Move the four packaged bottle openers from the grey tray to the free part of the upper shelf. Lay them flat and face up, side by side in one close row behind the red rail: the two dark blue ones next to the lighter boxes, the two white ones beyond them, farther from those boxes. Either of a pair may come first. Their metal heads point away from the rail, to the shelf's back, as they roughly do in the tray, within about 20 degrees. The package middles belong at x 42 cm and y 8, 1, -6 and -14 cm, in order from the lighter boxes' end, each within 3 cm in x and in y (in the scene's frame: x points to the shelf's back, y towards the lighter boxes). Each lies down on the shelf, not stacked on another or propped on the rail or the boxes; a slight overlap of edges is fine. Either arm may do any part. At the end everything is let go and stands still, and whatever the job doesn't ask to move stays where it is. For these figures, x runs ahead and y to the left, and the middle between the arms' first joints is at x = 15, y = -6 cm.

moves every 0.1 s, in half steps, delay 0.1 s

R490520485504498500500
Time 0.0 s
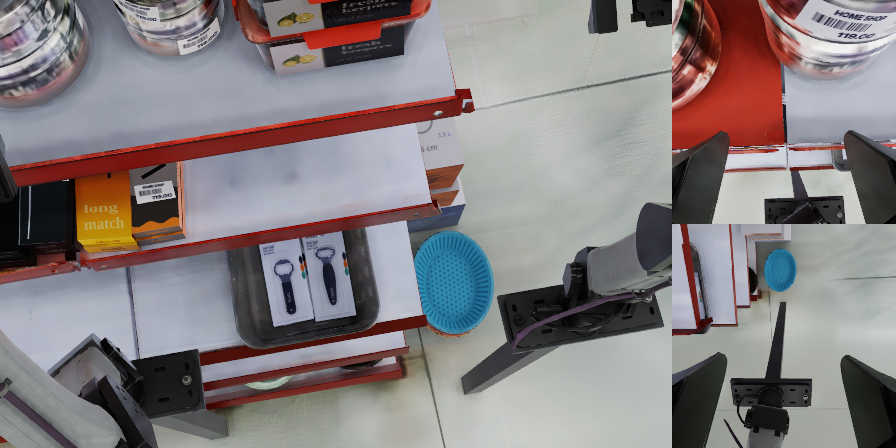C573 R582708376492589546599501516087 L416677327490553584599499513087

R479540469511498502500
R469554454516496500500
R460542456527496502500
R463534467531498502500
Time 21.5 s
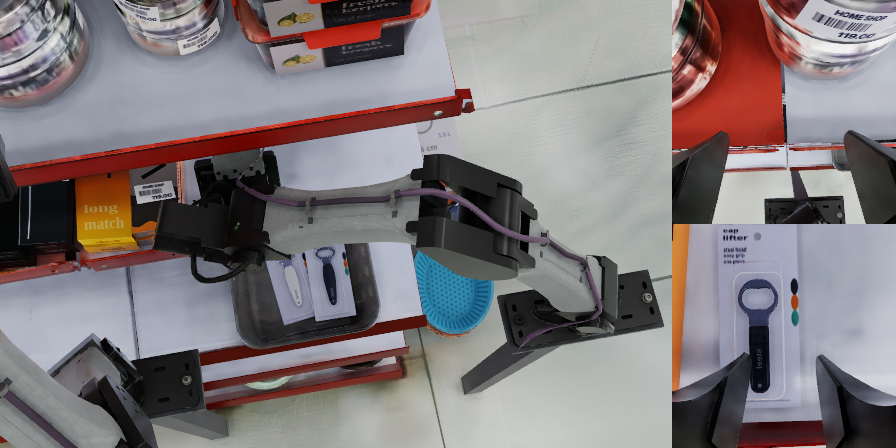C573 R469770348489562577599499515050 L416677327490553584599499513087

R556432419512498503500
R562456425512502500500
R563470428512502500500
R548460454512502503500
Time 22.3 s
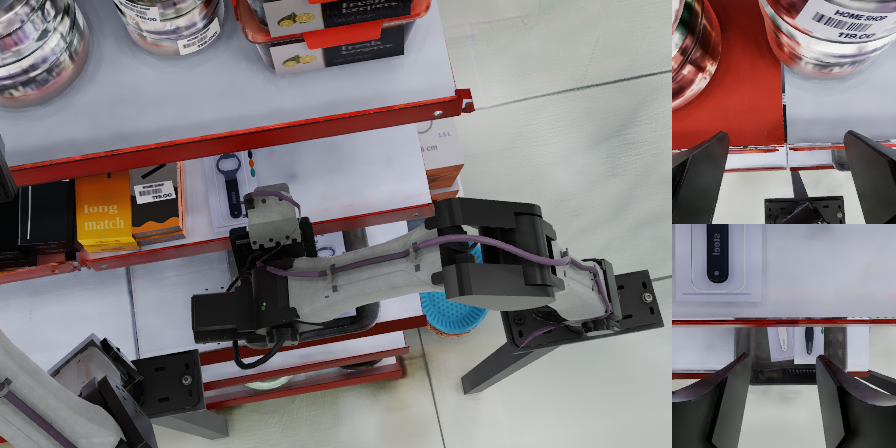C573 R482776329491563577599494516050 L416677327490553584599499513087

R512496484510496515500
R509506489512496516500
R517524494511498513500
R507512492511496513500
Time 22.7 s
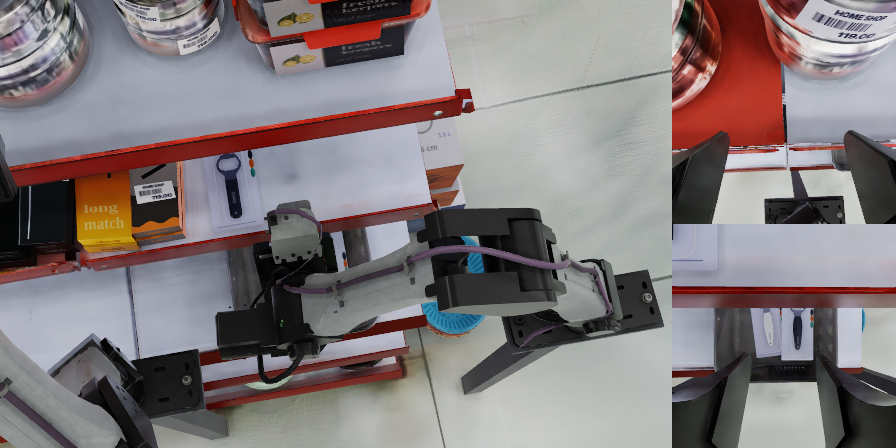C573 R489786327492562578599494516050 L416677327490553584599499513087

R502522492511496513500
R505536491510496510500
R514554492512496507500
R507532492512496507500
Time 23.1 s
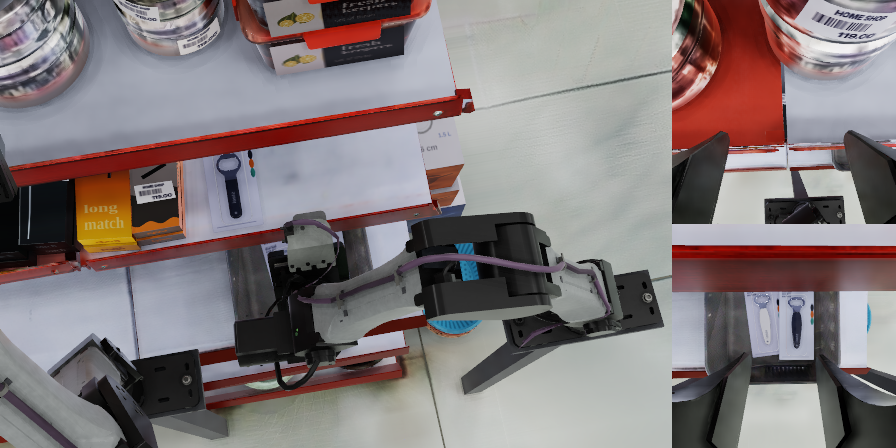C573 R492794326491562578599496515050 L416677327490553584599499513087

R501530491511494509500
R495532488512494511500
R501548487511494509500
R502532489512496507500
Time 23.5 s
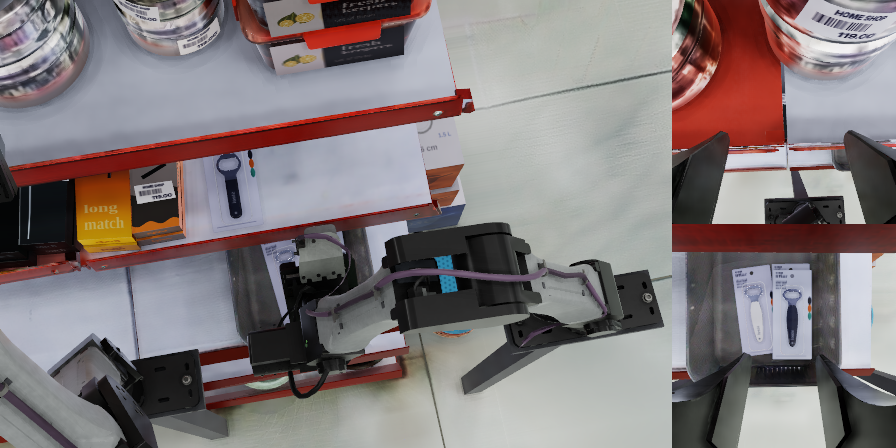C573 R495804325490562578599496516050 L416677327490553584599499513087

R498532492511496509500
R491534492510496510500
R494550490511496509500
R498532492510496506500
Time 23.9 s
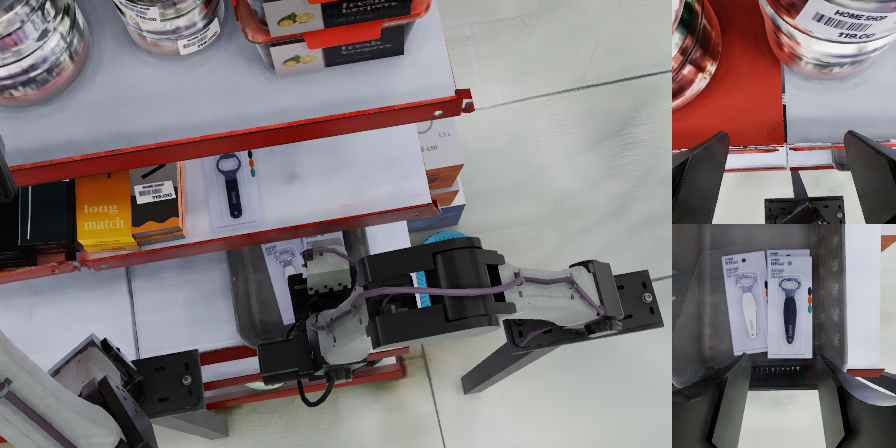C573 R497818324490562578599496515050 L416677327490553584599499513087

R490530497509496508500
R479532500510496510500
R482546503509496508500
R482532503509496508500
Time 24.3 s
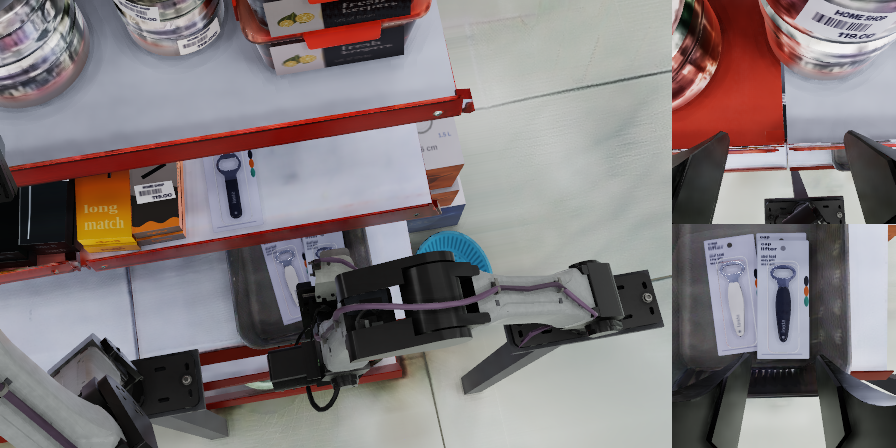C573 R499827323491562578599496515050 L416677327490553584599499513087

R474516508508496509500
R463506511508494509500
R466506515509494508500
R473506519509496505500
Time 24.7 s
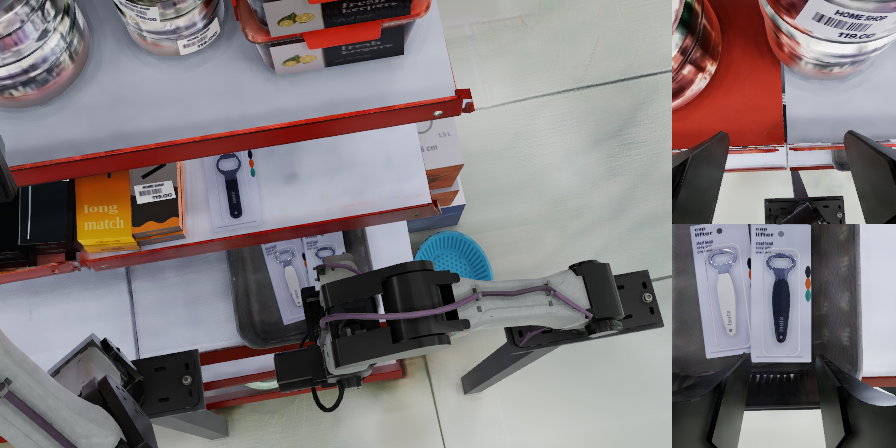C573 R500835324489562578599498515050 L416677327490553584599499513087

R477500519510496503500
R475494516510494503500
R474490513510494503500
R475490511510494503500
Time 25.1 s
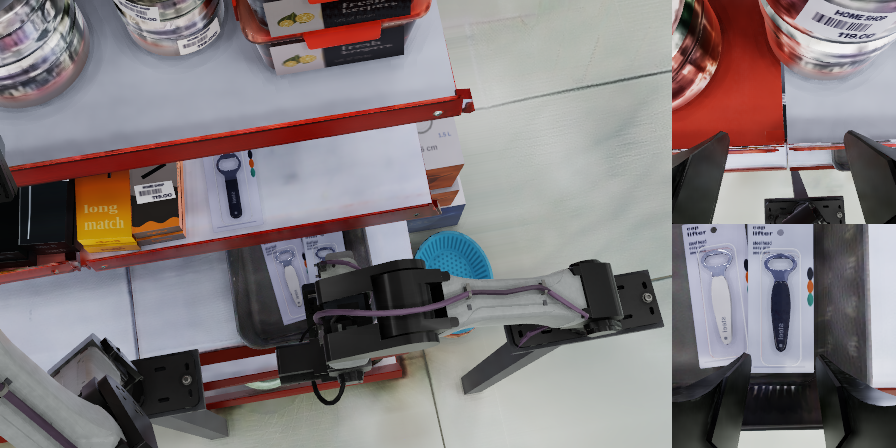C573 R500840326489562578599499515050 L416677327490553584599499513087

R477490512509496501500
R479490513509496501500
R478486510509496501500
R481482510509496501500
